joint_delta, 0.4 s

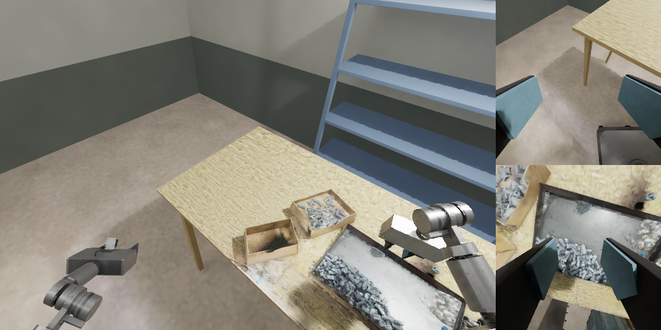R joints 123 -84 79 81 6 -99 -140, 436 -475 213, 23 -5 -97, -50 -86 -7, 45. L joints -78 -89 106 -99 22 44 -23, 471 412 164, 73 3 -68, -1 -100 -5, 82. Torso joints 386. Base. Camera 72 -4 906, 74 -1 -67, -1 -100 0

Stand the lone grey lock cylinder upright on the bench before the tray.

R575533575401555381556499 B500500500
